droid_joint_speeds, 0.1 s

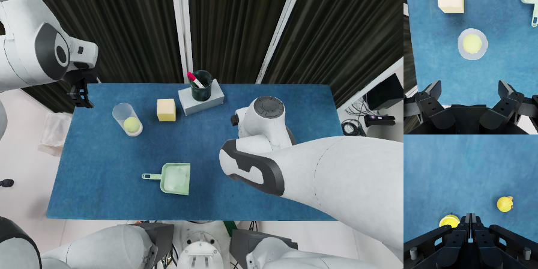R joints 4 -5 14 -160 3 154 -47, 360 -131 94, -1 0 -100, 31 -95 0, 1. L joints 26 -11 -10 -134 -2 123 57, 457 384 271, 0 1 -100, -99 -10 0, 85. Camera 111 4 856, 37 3 -93, 8 -100 0

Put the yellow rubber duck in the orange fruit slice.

[-0.17, 0.07, -0.12, 0.03, -0.07, 0.06, -0.24, 0.51, -0.01, -0.07, 0.00, -0.06, -0.01, 0.01, -0.01, 0.00]
